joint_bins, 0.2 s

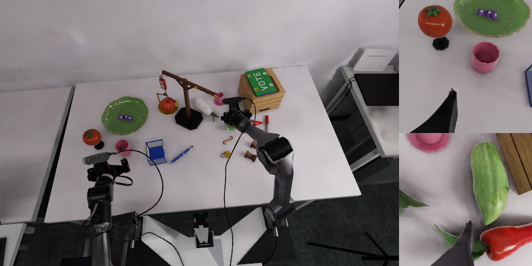R joints 22 112 -77 -43 42 54, 460 -211 88, 53 -27 -80, -11 -96 25, 72. L joints 10 35 -31 6 41 -6, 209 343 205, 73 18 -66, 22 -98 -2, 95. Camera -148 1 1034, 49 -1 -87, -7 -100 -3

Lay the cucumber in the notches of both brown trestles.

127 135 121 122 127 123 184 128 128 128 128 128 128 245
